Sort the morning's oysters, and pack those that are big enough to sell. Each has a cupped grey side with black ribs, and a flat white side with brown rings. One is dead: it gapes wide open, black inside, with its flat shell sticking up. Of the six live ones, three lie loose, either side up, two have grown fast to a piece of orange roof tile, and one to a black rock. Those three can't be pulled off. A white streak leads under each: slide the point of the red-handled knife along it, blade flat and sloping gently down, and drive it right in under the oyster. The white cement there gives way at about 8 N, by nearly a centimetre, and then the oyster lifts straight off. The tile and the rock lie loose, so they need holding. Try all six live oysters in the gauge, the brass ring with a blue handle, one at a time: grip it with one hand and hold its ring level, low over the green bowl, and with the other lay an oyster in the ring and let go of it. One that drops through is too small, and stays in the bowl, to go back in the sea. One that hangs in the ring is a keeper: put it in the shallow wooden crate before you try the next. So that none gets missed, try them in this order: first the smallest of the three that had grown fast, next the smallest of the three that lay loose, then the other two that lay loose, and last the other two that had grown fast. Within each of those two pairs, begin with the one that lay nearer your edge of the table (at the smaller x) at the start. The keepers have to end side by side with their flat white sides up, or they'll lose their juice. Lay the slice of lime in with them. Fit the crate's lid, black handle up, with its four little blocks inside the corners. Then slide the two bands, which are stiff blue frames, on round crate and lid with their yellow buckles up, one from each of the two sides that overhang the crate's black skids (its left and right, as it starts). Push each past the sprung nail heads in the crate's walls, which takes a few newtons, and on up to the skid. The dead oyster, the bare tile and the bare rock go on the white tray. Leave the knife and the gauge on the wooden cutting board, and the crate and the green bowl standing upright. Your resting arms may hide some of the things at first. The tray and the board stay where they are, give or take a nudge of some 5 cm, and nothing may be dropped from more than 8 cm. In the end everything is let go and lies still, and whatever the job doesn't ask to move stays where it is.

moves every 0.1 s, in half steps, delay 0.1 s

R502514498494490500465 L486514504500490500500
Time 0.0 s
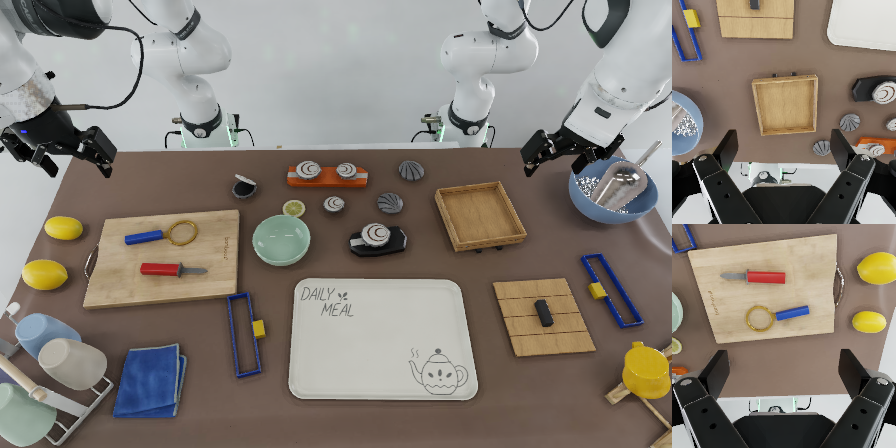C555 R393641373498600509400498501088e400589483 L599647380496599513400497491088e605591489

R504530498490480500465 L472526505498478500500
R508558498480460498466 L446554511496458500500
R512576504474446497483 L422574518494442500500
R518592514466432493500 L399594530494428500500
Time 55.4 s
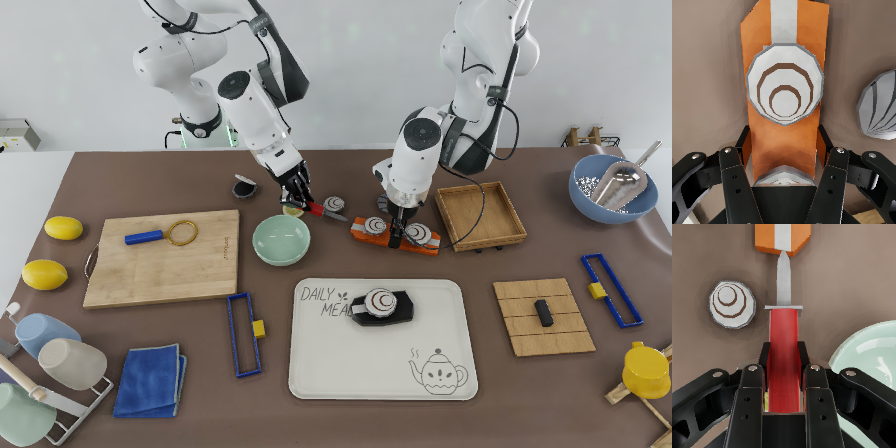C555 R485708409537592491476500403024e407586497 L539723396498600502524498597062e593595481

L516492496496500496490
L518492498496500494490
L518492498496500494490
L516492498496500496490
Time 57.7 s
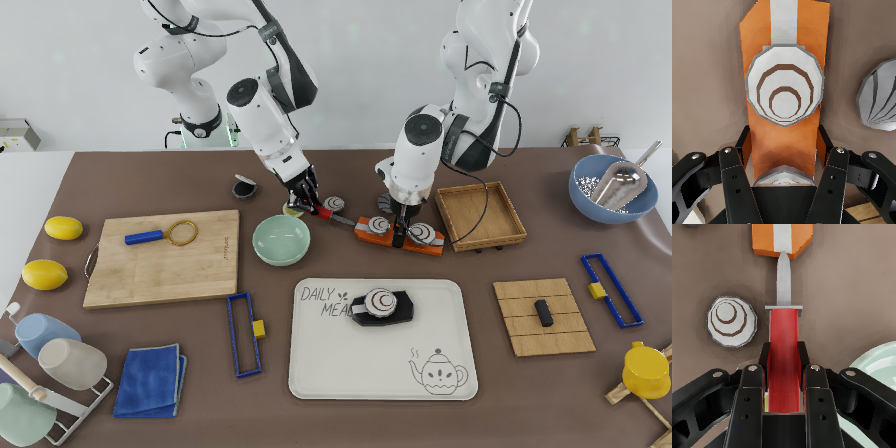C555 R490712409539592490474501404024e412587493 L541723396500600500524500597062e594594482

R520506492 L498510498
R520502494 L498510498
R520502494 L498510496
R522502496 L496508496
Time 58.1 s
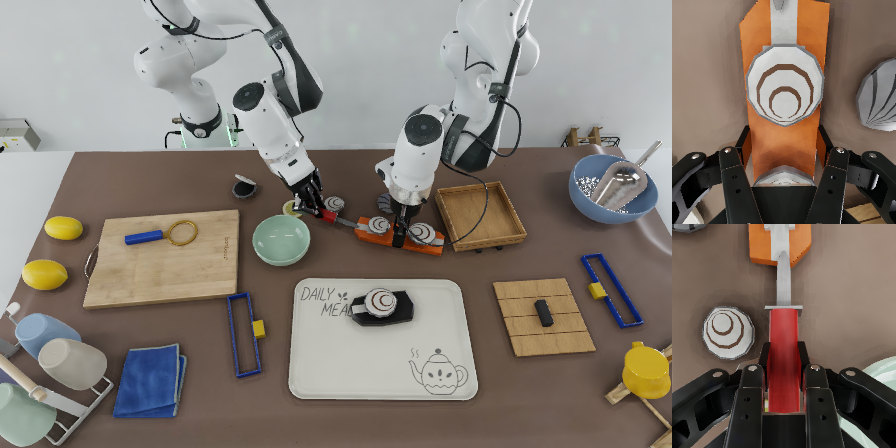C555 R493713408539592490474501403024e414588491 L541723396500600500524500597062e594594482

R518502496 L498508496
R518502496 L498506496
R520502496 L498506496
R516500496 L498506496
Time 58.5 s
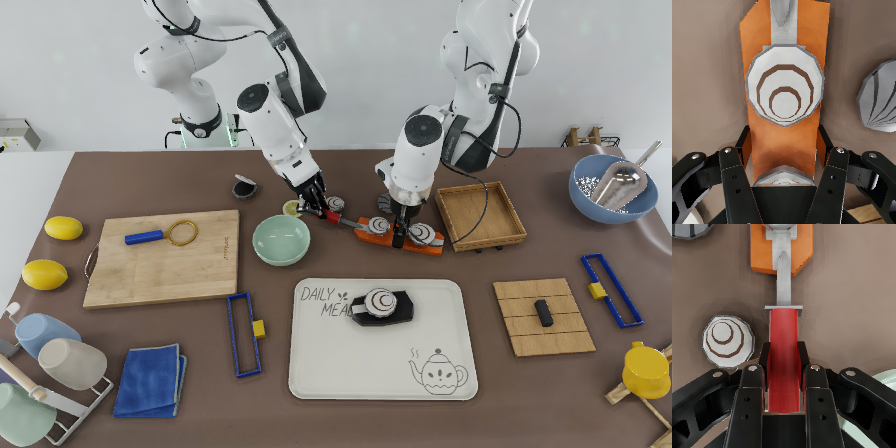C555 R495713407539592490475500403024e415588490 L541723396500600500524500597062e594594482

R512500498 L498506496
R508500500 L498506496
R504500500 L498506496
R504500500 L498506498
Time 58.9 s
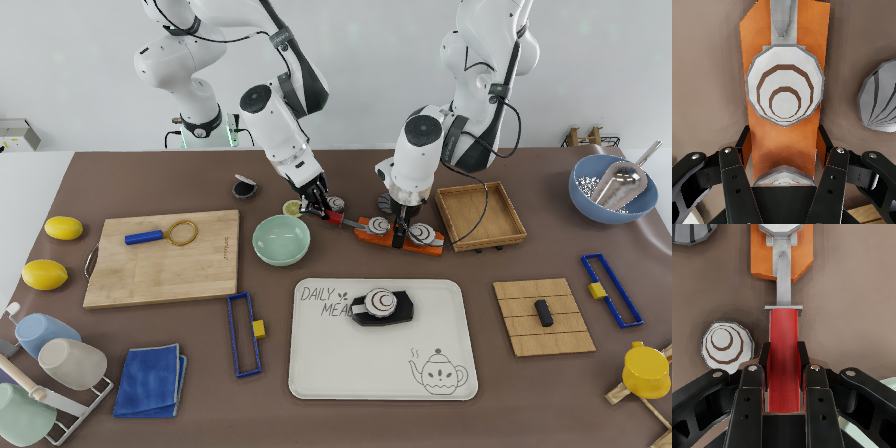C555 R497713407539592490475500403024e416589489 L541723396500600500524500597062e594594482

L498506498
L498506498
L498506498
R496500498 L500506500
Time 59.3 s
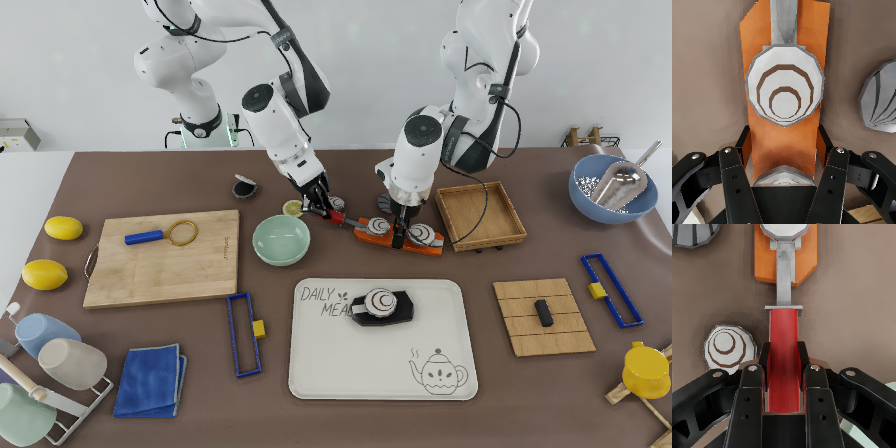C555 R497713407539591490475500403024e416589489 L541723396500600500524500597062e594594482

R496500498 L500506500
L500506500
L500506500
L500506500
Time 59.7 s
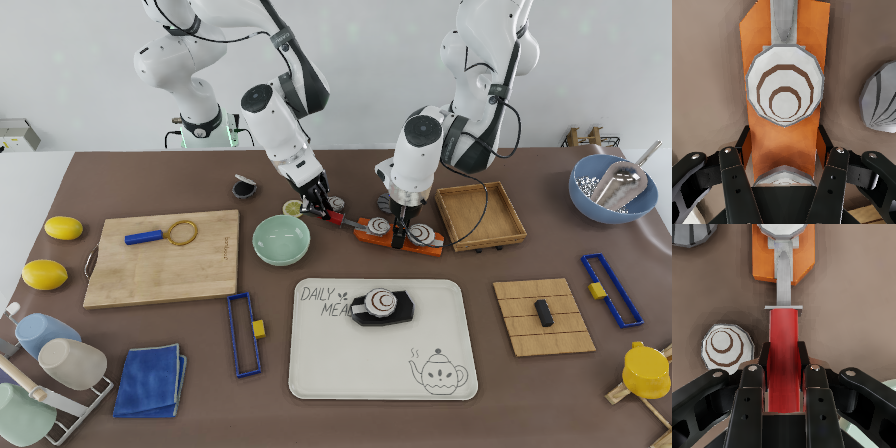C555 R497713406539591490475500403024e416589489 L541723395500600500524500597062e594594482

L500506500
R500506500 L500506500
R500512498 L500506500
R502516496 L500506500
R504522494 L500506500
R510522492 L500506500
R516518492 L500506500
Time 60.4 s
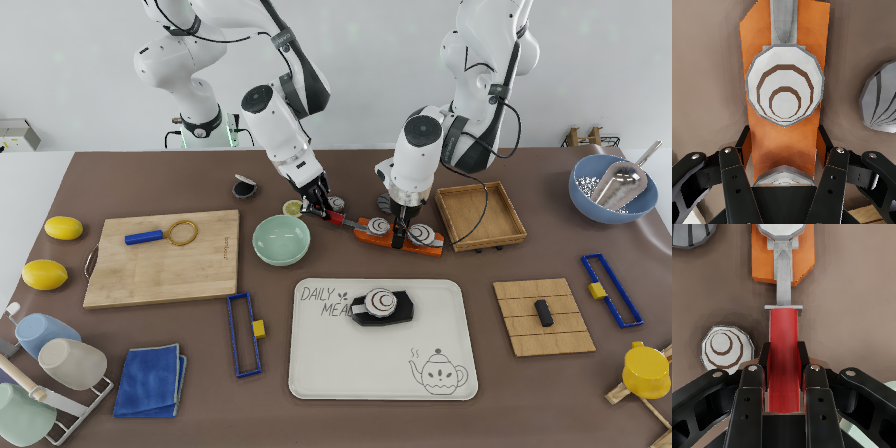C555 R497714406539591489474500403024e417589489 L541723395500600500524500597062e594594482

R522516492 L500506500
R524512493 L500506500
R526510493 L496506502
R532506493 L490506504
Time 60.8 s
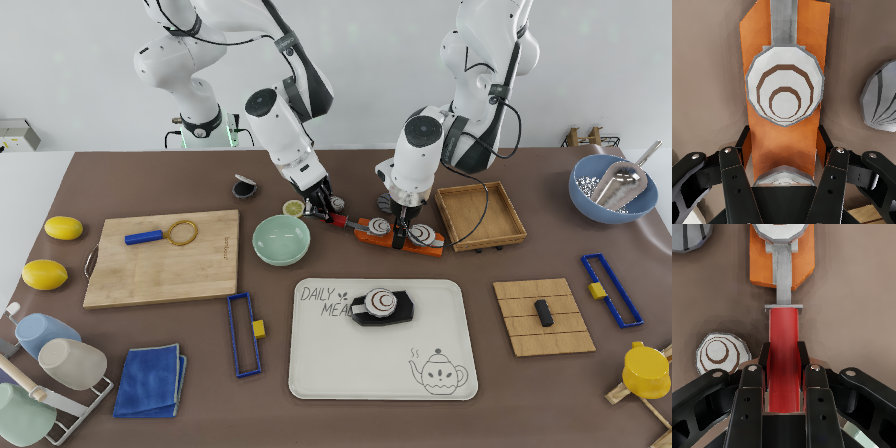C555 R499715405539591490475500403024e418590487 L541723395500600500524500597062e594594482

R538506493 L484506508
R544504491 L478506510
R548500491 L474506511
R552498491 L470506511
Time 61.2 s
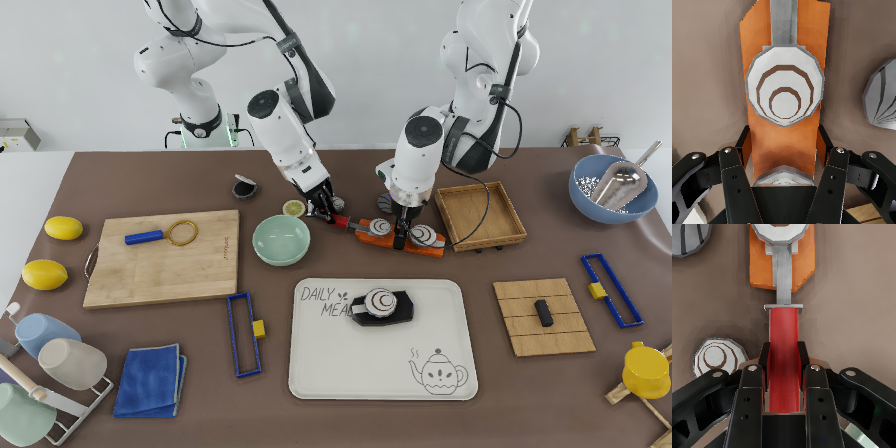C555 R501715405539591490474500403024e419590486 L542723395501600499524501597062e594594482

R550496491 L466506513
R552492491 L460506515
R556488491 L460506517
R560486491 L458506517
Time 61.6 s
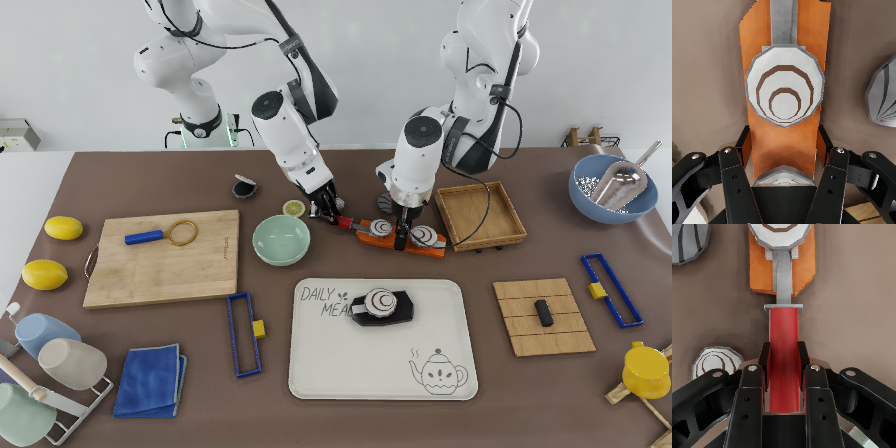C555 R502715404539592490474500403024e420590486 L543723394502600499523501597062e594594481

R564482491 L456506519
R566480489 L456506519
R568478489 L454506521
R566478491 L452506521
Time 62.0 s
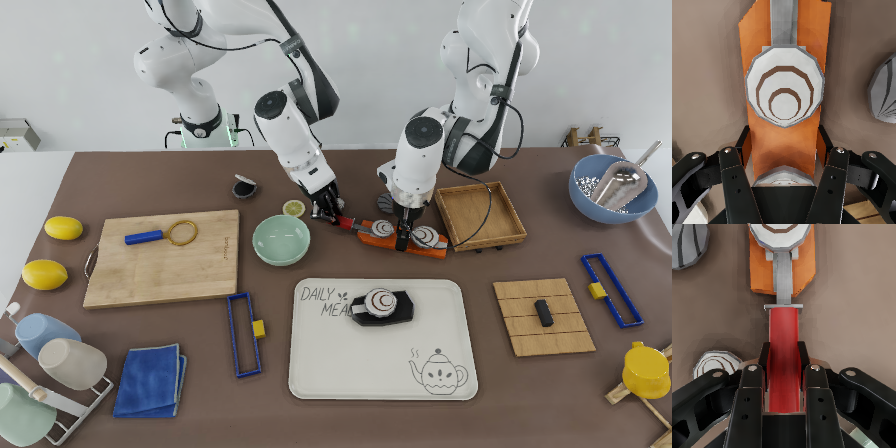C555 R503715404538592490474500404024e420591485 L543723394502600499523501597062e594594481

R564478491 L449506523504502504490
R562480493498496496490 L447506523504502504490
R562480493496496496490 L445506525504502504490
R562480493496496496490 L445506525504502506490
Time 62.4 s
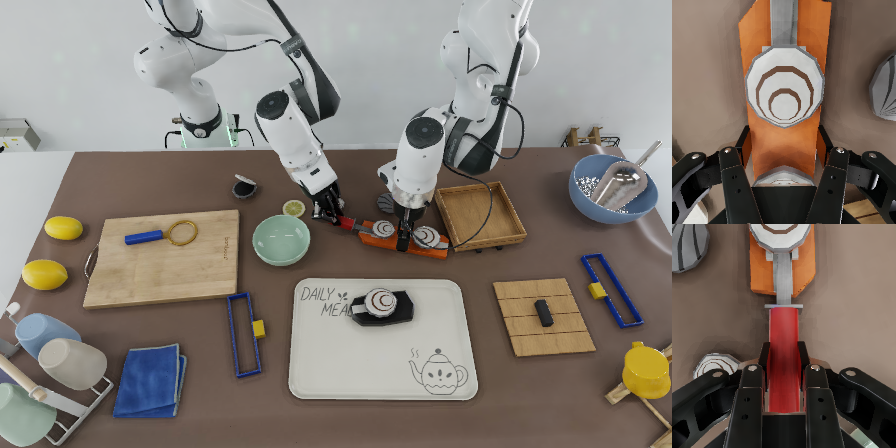C555 R504715403538592491474501404024e421591485 L544723393503600498523501597062e594594481

R562480493496496496490 L445506525504502506490
R560480493496496496490 L445506525504502506490
R560480493496496496490 L445506525504502506490
R560480493496496496490 L445506525504502506490
R542480499496496496490 L451504523504502506490
R524480505496496496490 L458504521504502506490
R504478512496496496490 L464502519504502506490
R484478518496496496490 L470502519504502506490
R463476525496496496490 L474500517504502506490
R443476531 L478500518504502506490
R425474534 L482500516504502506490
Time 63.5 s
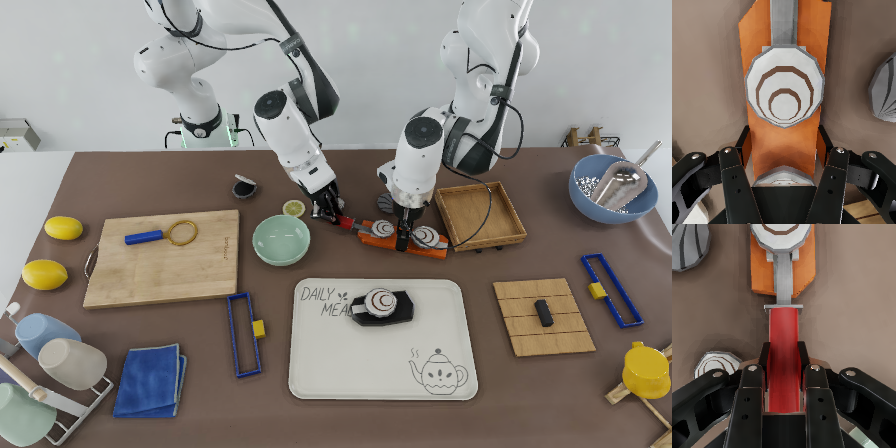C555 R502714404539592490474501403024e419590486 L543723394502600498523501597062e594594481

R413472536 L484500514504500504490
R411458536 L484500514504500504518
R413446536498498496490 L484500514504500504518
R431434534498496494490 L484500514504500504518
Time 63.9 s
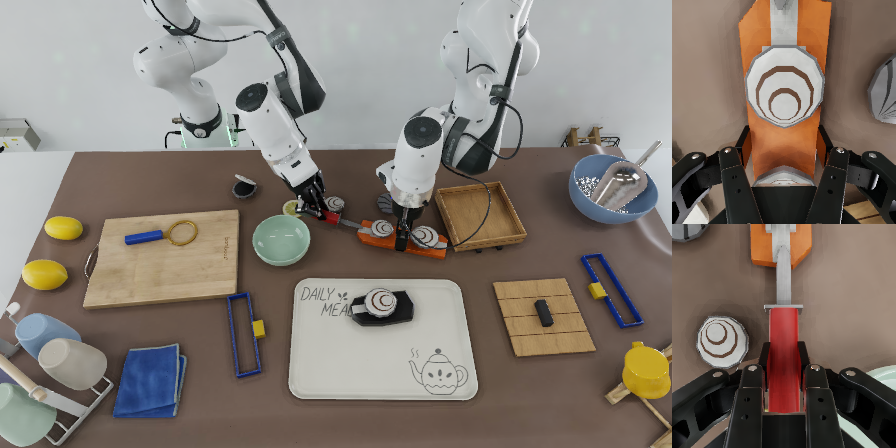C555 R492711406539591489473499404024e413588492 L543723394502600498524501597067e594594481

R447426531500496494490 L484500514504500504513
R440434515500496496490 L488496512504500504500
R426446498 L494492506
R406466482498494498490 L500478502
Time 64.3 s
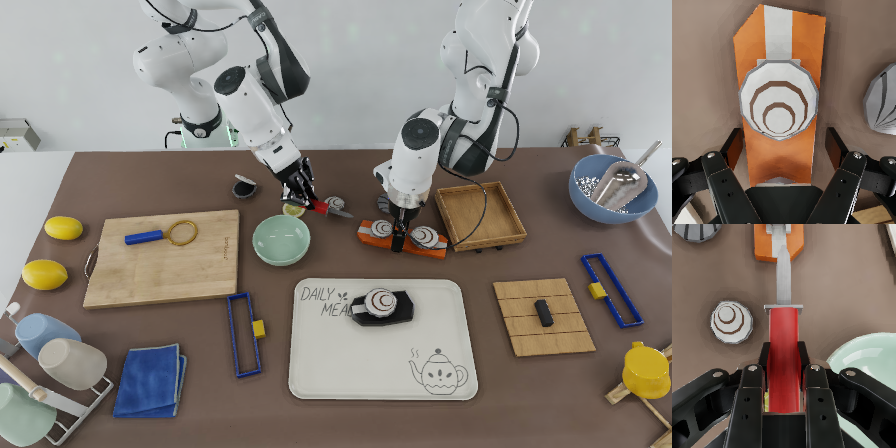C555 R486701406542590488473500404024e406586499 L541724395501600500523500597080e593595481

R395480474498494498490 L502466502
R395488474498494496490 L506456504
R422492488500496496490 L510460508
R428492490500496494490 L508450512502502504493
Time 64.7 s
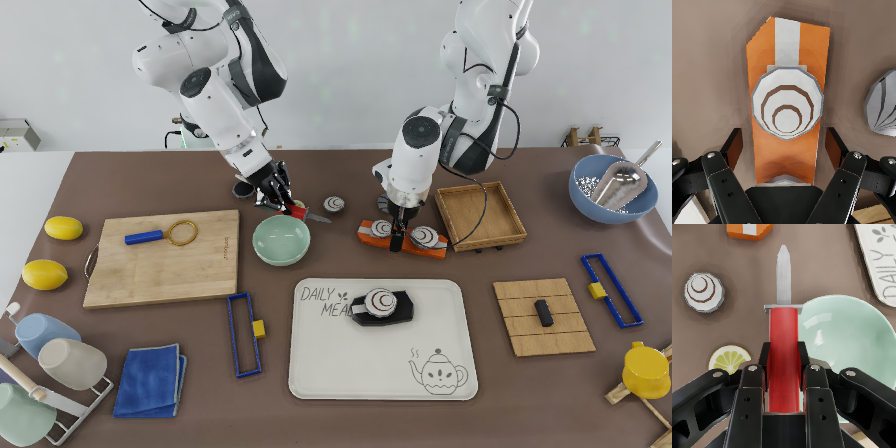C555 R473700399543589487473499404024e402586500 L540722394499600500523500597080e594594481

R430492490500496494490 L504440514504502508493
R420492484500494492490 L504432514504504512493
R436492491500496492490 L510442512504504508500
R434490485500496492490 L506448512504504510500
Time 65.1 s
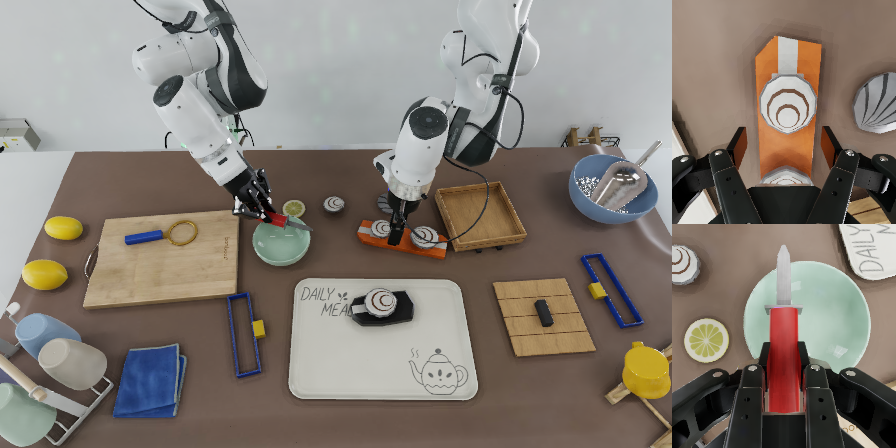C555 R461701394544589486473499404024e400586499 L537714394493600501523501597073e594593485

R434488481500496492490 L498454514504502510500
R429488474500496490490 L490456514506502514500
R442488479500496492490 L494466514504502510500
R441492475500496492490 L496470512504504508500
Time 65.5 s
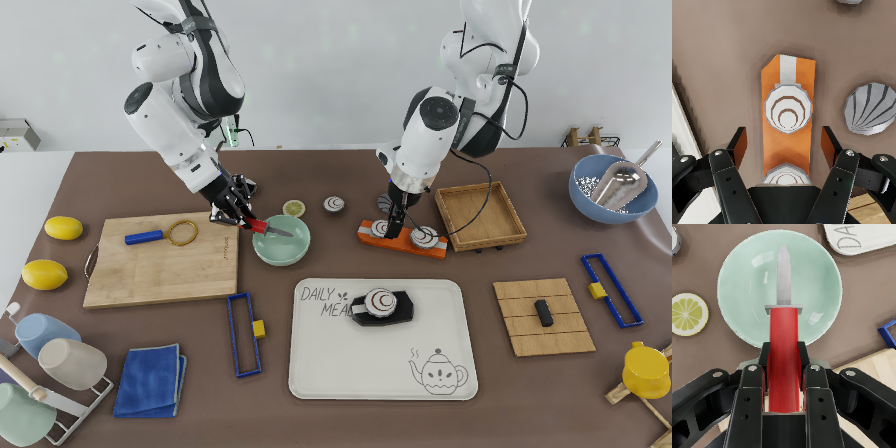C555 R450700389546588486473498404024e398586499 L533709395486599502523501597073e595592488

R439496469500496492490 L496474514504504506500
R429498462502496492490 L494472514504504506500
R443502469502496494490 L498476512504502504500
R439504465502496494490 L502478512502502504500
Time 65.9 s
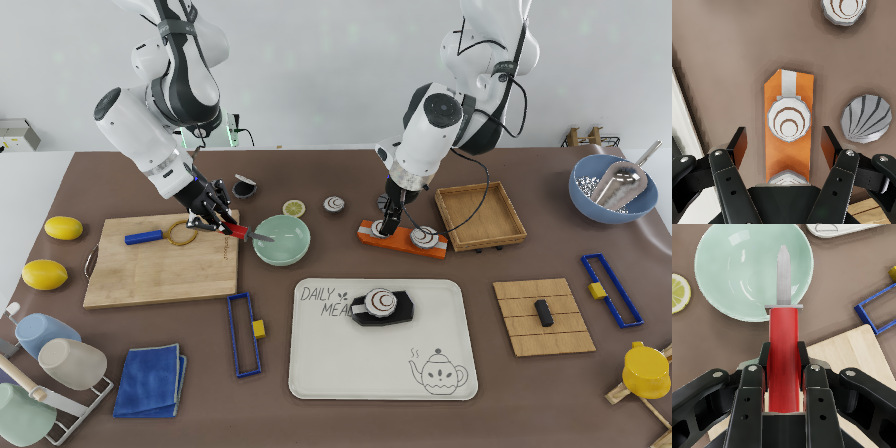C555 R441699385548587485472499404024e397586497 L531707395482598503523501597073e595592488

R439508461500496494490 L506482512
R429510456500496492490 L508484512
R443508465500496494490 L510484512502504502500
R441516465500496494490 L512486512
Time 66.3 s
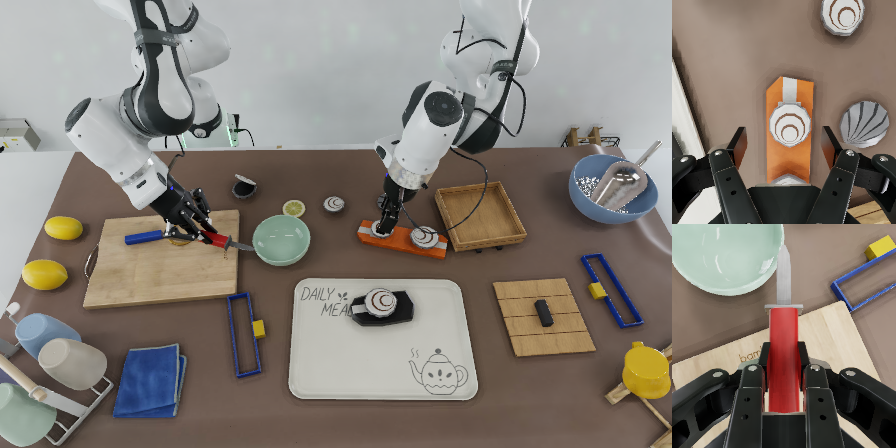C555 R431700379549586485472499404024e398587493 L529706395480598504523501597073e595592488

R441522463500496494490 L514488510
R439528463500496492490 L518488510
R455522471502496494490 L518488510
R464528477 L518488510
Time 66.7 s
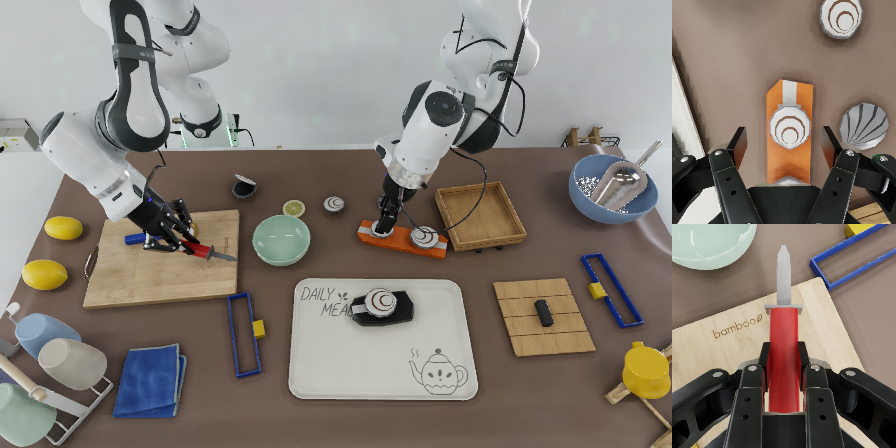C555 R422703374551584484472499404024e400588487 L529705396479598504523501597073e595592489

R476532481 L516490508
R482534486 L512492508
R484530490 L506498506
R488526492 L504502506
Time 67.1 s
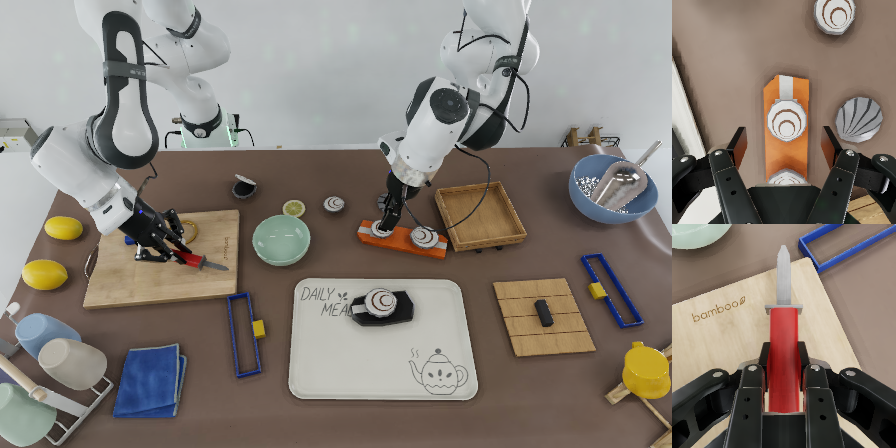C555 R418708371552584485472500404024e402589481 L530703396479598505524500597073e596591490

R492522496 L502506506
R496516498 L502506504
R496516500 L502504502
R498514500
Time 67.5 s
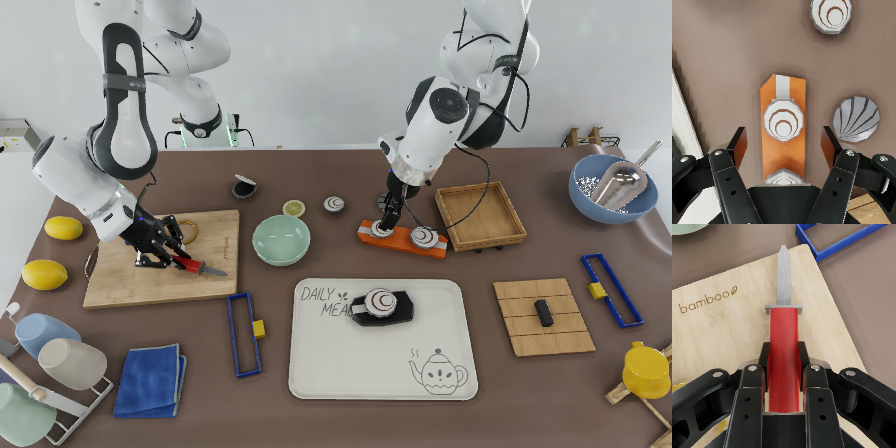C555 R417712370551584485473500404024e403591477 L531704397480598506524500597073e596591490

R498512500
R498510500
R498510500
R498506500
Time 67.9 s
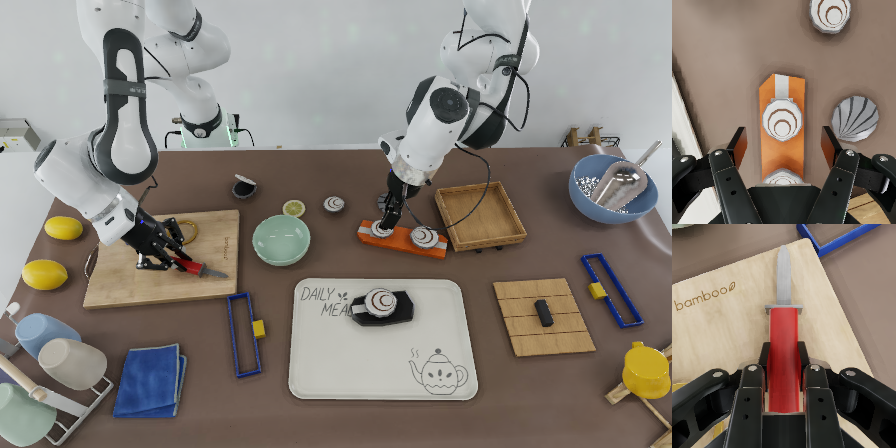C555 R417714371552584486473500404024e404591476 L531704397480598505524500597073e596591491

hold
hold
hold
hold
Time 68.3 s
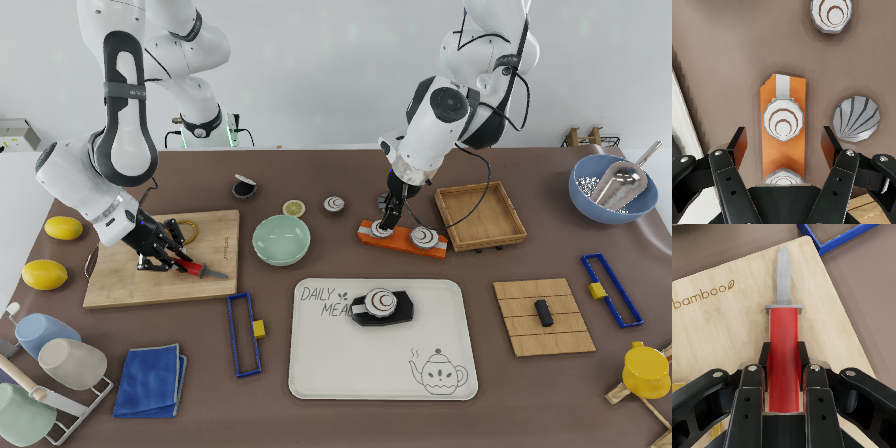C555 R417715370552584486473500404024e404591475 L531704397480598505524500597073e596591491

hold
hold
R500500500500500500518
R502500500500500500518
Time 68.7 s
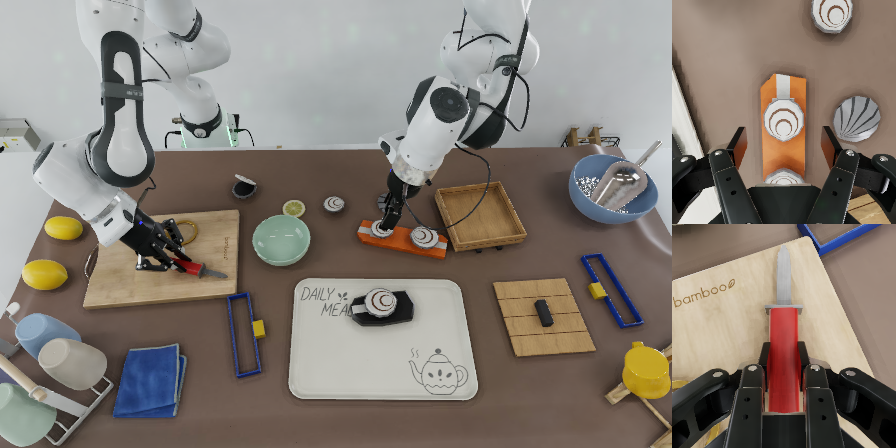C555 R416715370553584486474500403024e404591475 L531704397480598505524500597073e596591491

R502500500500500500518
R502500500500500500510
hold
hold
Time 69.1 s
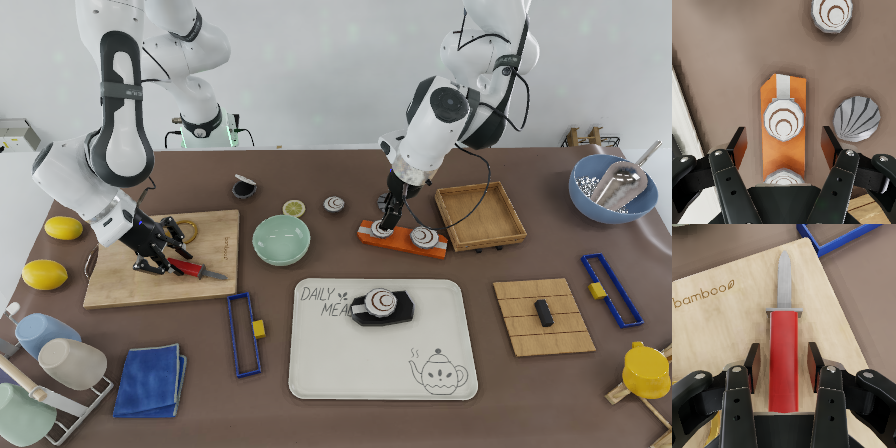C555 R417714370553584486474500403042e404591475 L531704397480598505524500597073e596591491

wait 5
R500480502
R500460502
R486444512500494502509
R473432523502488504509
R449436543502476506508
R433446557502468508500
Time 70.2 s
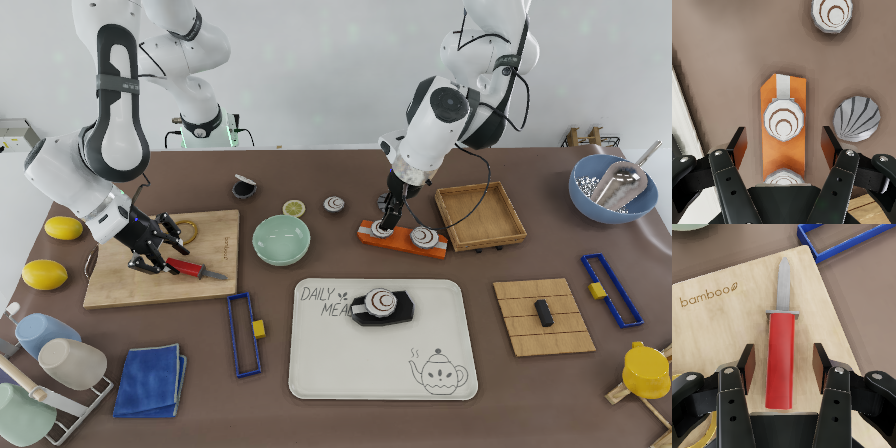C555 R414709371553584488480499402050e402591477 L531704397480598505524500597073e596591491

R439460551502472506500
R431474554502472508500
R427482558500468508500
R423486560500466510500
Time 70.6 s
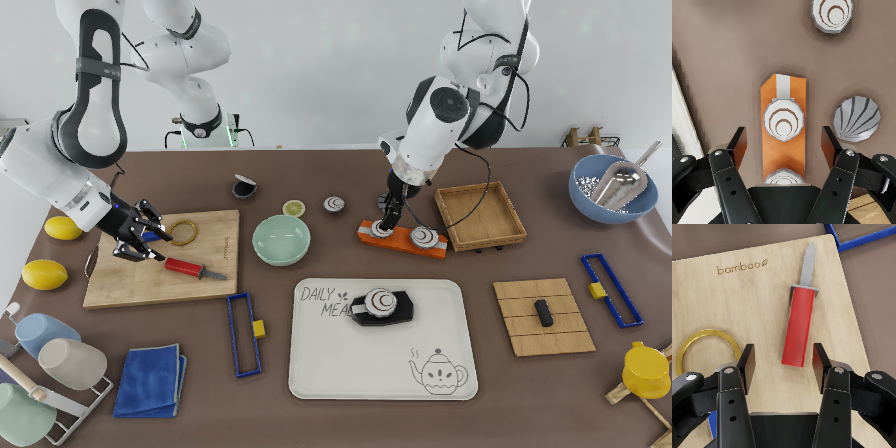C555 R405705377552585496494499400050e399589481 L531704397480598505524500597073e596591491

R423486558500468510500
R427484554500472508500
R437484551500476508500
R449486543500482508500
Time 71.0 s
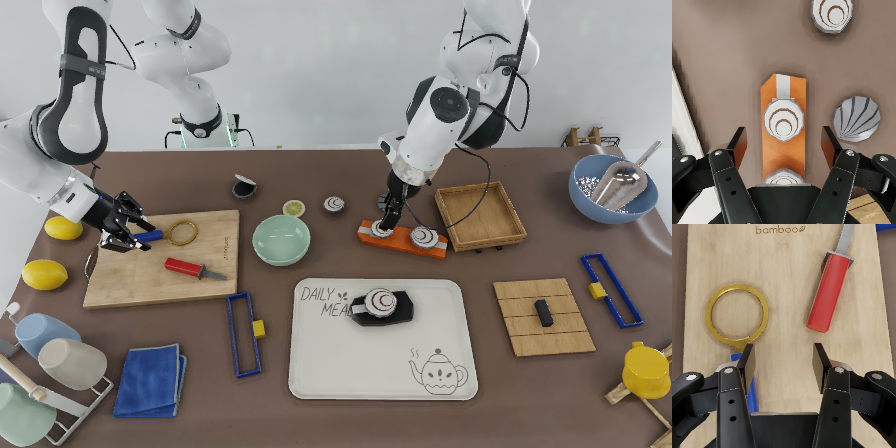C555 R395705384550586503508499400050e397589481 L531704397480598505524500597073e596591491

R457486537500484506500
R463486535502486506500
R467486533502486506500
R467486529502488506500
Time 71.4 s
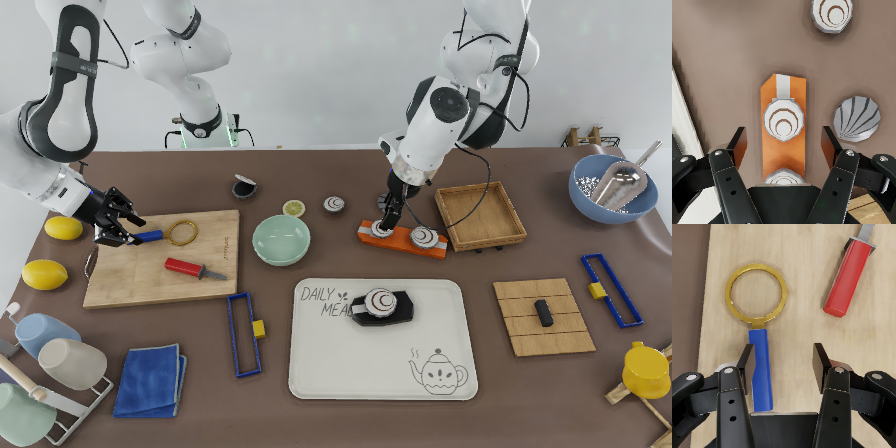C555 R391705386549587505513499401050e396589482 L531704397480598505524500597073e596591491

R469486527500490506500
R473488525500492506500
R473488525500492506500
R475486527502490506500
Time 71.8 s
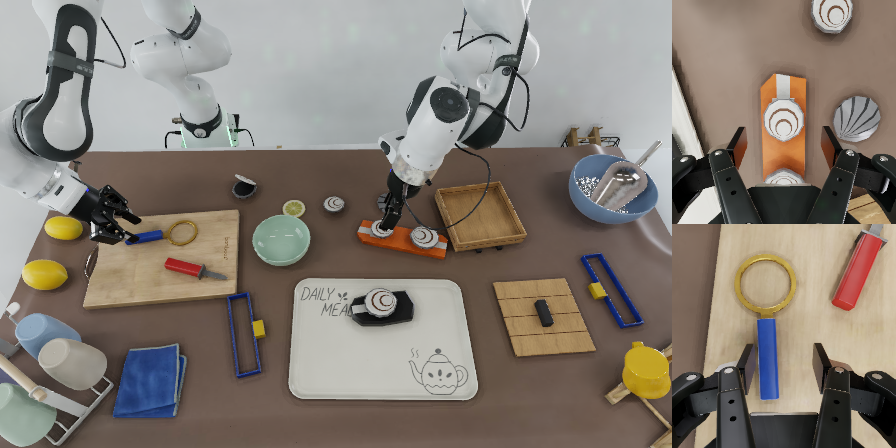C555 R388705388548587507517498401050e396589482 L531704397480598505524500597073e596591491

R477486528502492506500
R479486524502494506500
R484486520500494504500
R486486520500494504500
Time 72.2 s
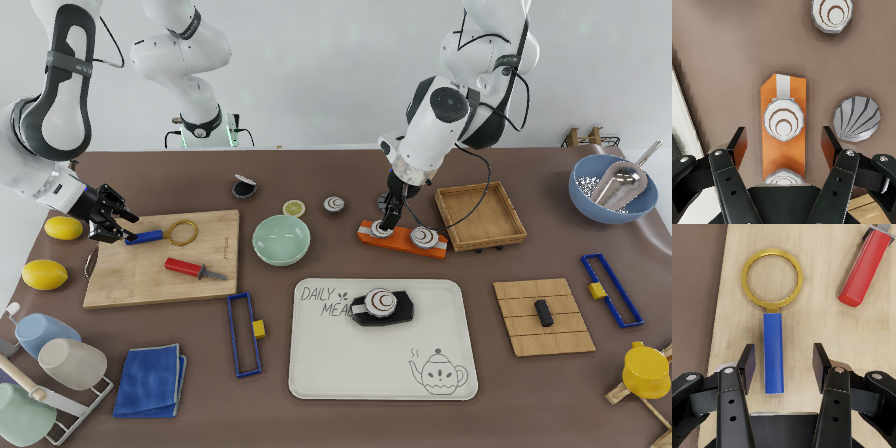C555 R387705389548588508519499402050e395589482 L531704397480598505524500597073e596591491

R486486520502496504500
R486486518
R490486516
R496488510
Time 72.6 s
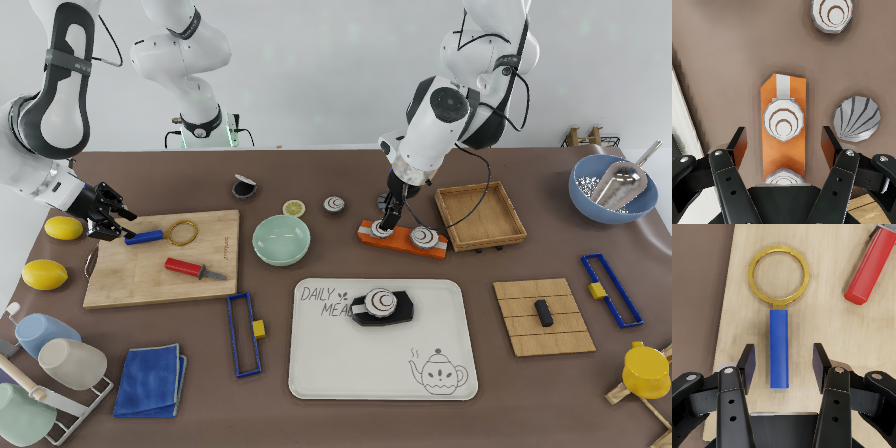C555 R385704390547588509521499402050e395589483 L531704397480598505524500597073e596591491

R502494506
R506500504
R506506502
R504508502
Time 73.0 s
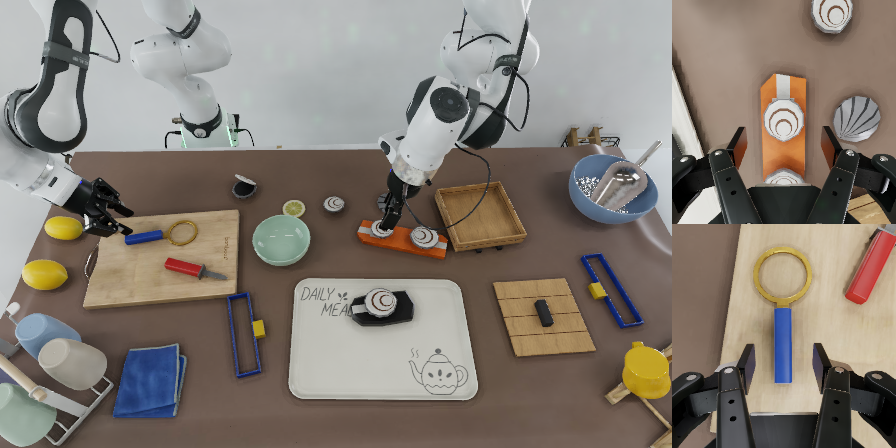C555 R385702391546588509521499402050e394588485 L531704397480598505524500597073e596591491

R502508502
R498506500
R496504498
R496502496
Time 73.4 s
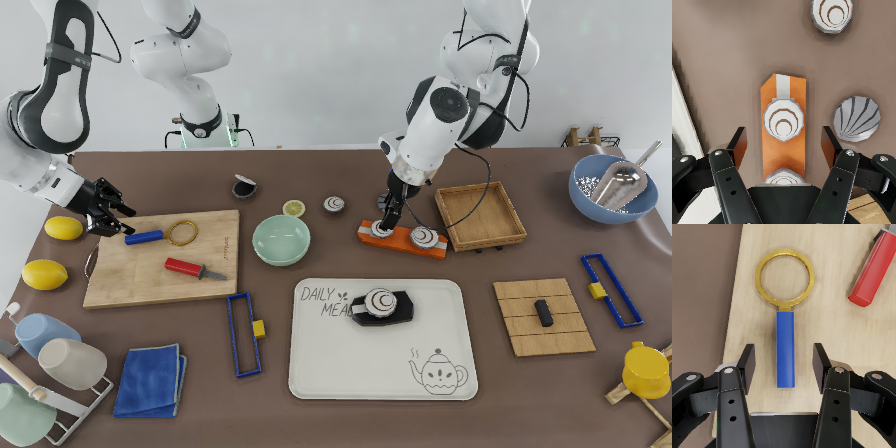C555 R385703392546588510521500402050e394588485 L531704397480598505524500597073e596591491

R498502496
R498502496
R500502496
hold
hold
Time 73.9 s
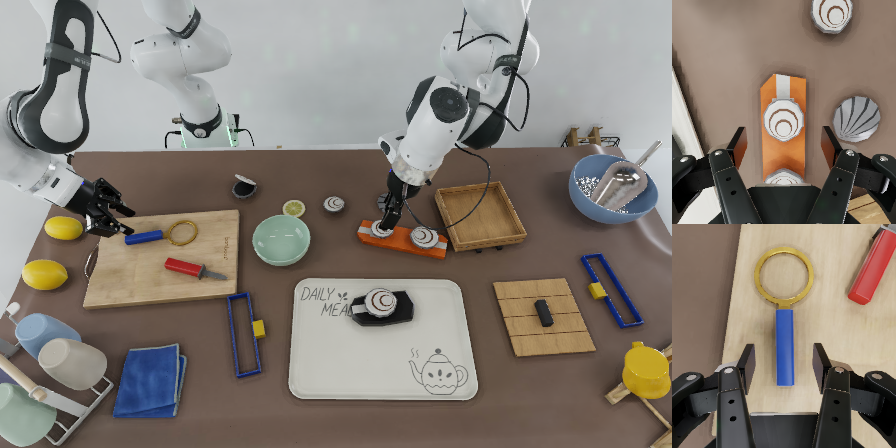C555 R385703391546588509520500402050e394588485 L531704397480598505524500597073e596591491

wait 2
R500522500
R500538500
R500544498
R502546496
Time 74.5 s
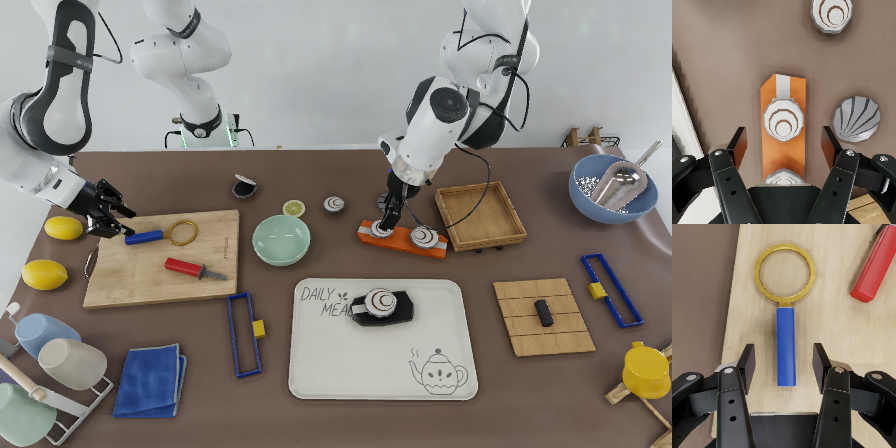C555 R384706392545589510520501402050e395589484 L531704397480598505524500597073e596591491

R502542492
R504536490
R504530488496500494500
R504526488496500494500
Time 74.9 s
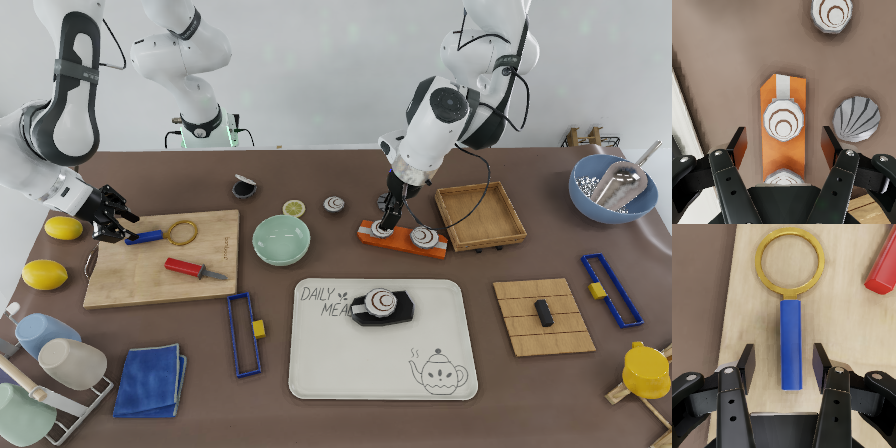C555 R384711393544589511520502402050e396589481 L531704397480598505524500597073e596591491

R504522488496500494500
R504522488496500494500
R504522488494500494500
R504520488496500494500
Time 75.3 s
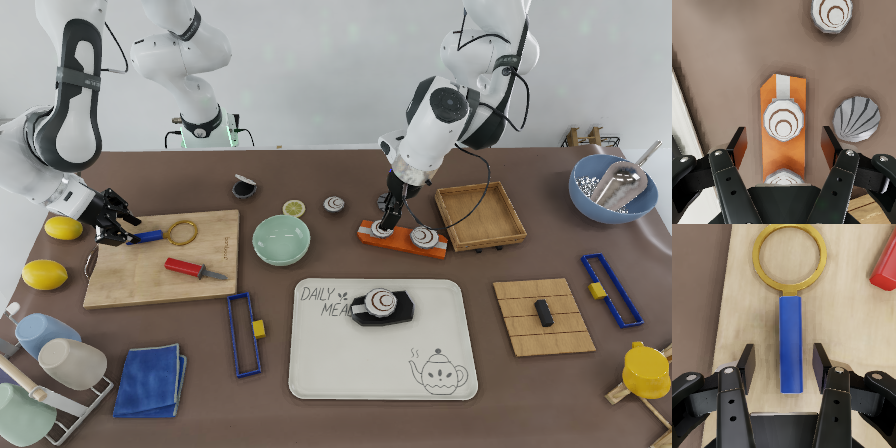C555 R384714393544589511520502402050e396590479 L531704397480598505524500597073e596591491

R504514490496500496500
R504510490496500496500
R504506488496500494500
R504506490496500494500
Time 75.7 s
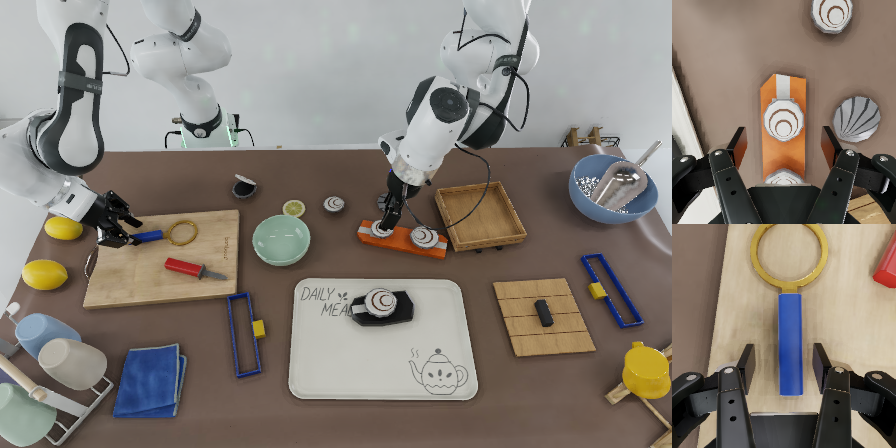C555 R384715392544589511521502402050e396590478 L531704397480598505524500597073e596591491

R504504490496500494500
R502504492
R500504494
R500502494
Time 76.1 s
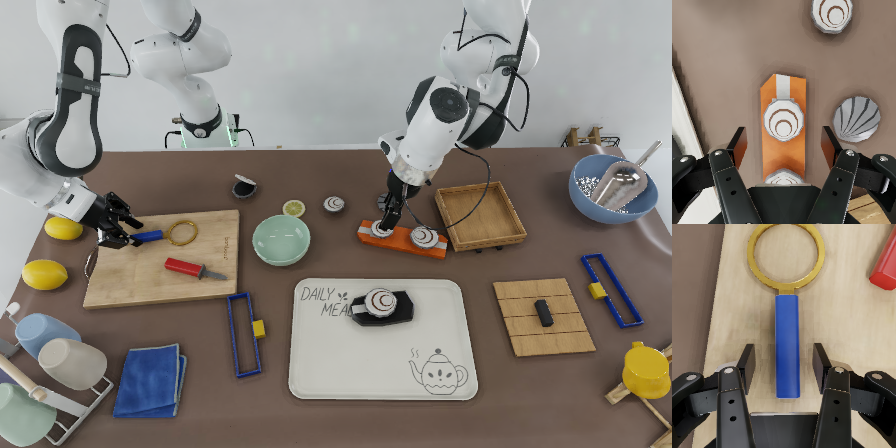C555 R385716392546588509520500402050e397591478 L531704397480598505524500597073e596591491

R500500494
R500498496
R498496496
R498496496
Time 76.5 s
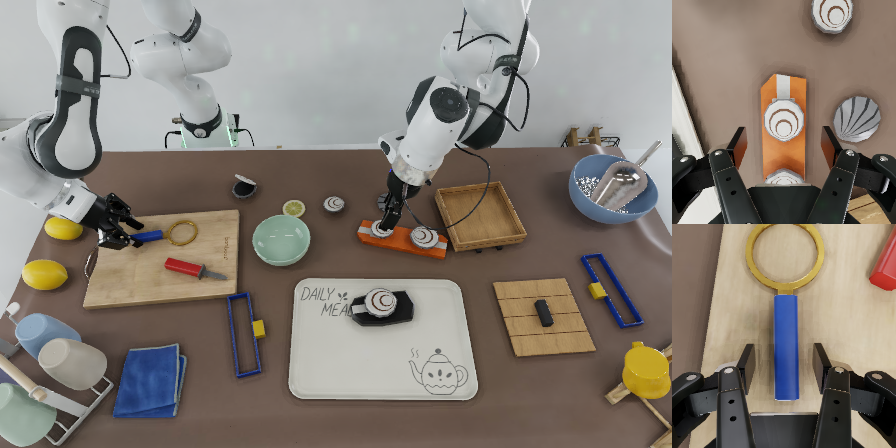C555 R385716392546588509521499402050e397591477 L531704397480598505524500597073e596591491

hold
hold
hold
hold
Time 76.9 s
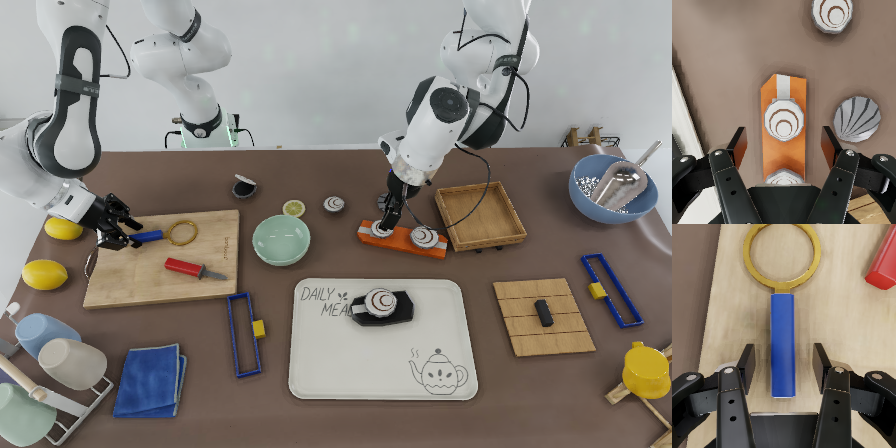C555 R385716391546588509521499402050e397591477 L531704397480598505524500597073e596591490

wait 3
R500498502500500500460
R500498502500500500460
R500500502500500500460
R500500502500500500469
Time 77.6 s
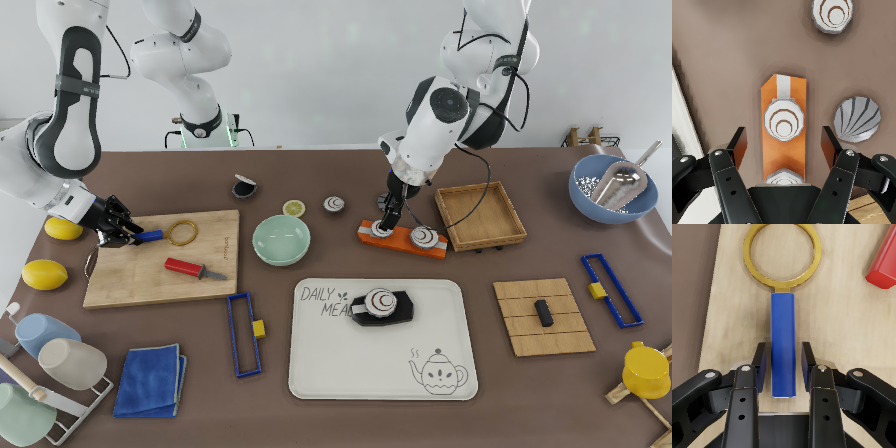C555 R385716391546588509521499402020e397591477 L531704397480598505524500597073e596591490

R502500502500500500481
R502498502500500500481
R502498502500500500481
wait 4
R502480502
R502462502
R522446498
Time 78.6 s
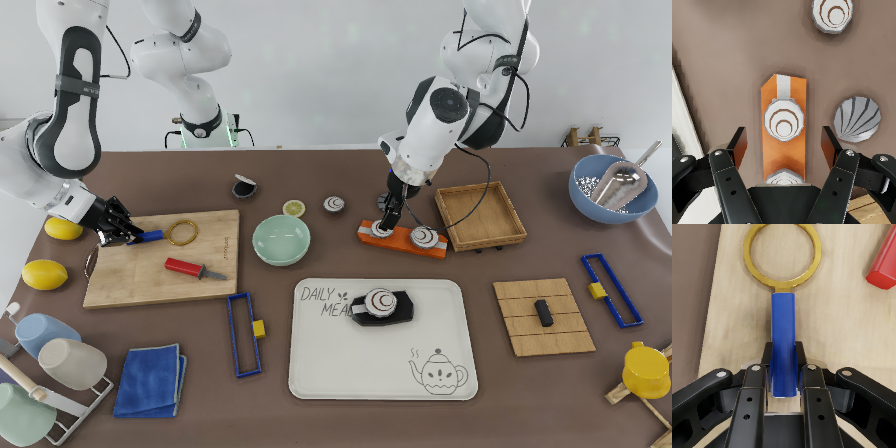C555 R385715391546588509521499402020e397590478 L531704397480598505524500597073e596591490

R542434495
R566438493
R582448494500498500490
R592458496
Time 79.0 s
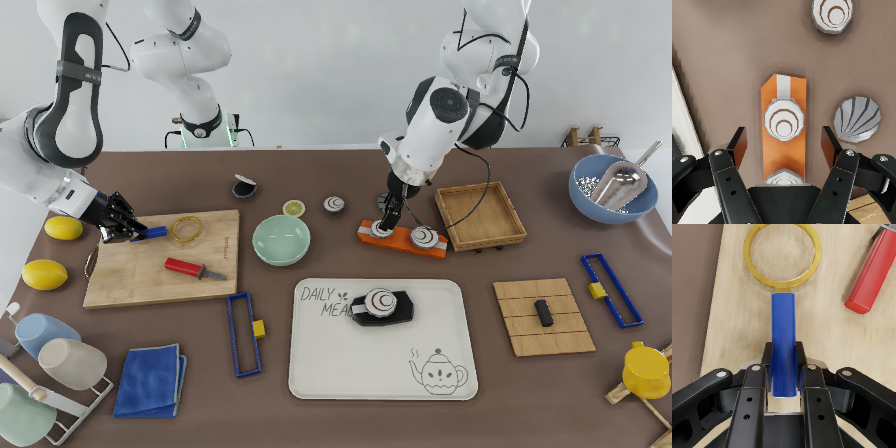C555 R393707388548588508520498402020e397589481 L531704397480598505524500597073e596591490

R566474501
R566482501
R570486500
R582486496
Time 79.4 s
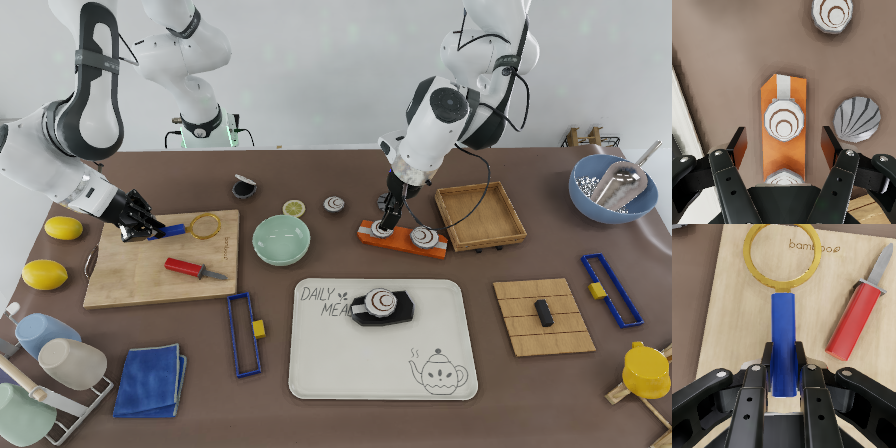C555 R403705387548587510522499402020e398589483 L531704397480598505524500597073e596591490

R568486495
R572486494498502500490
R576486492
R588484488
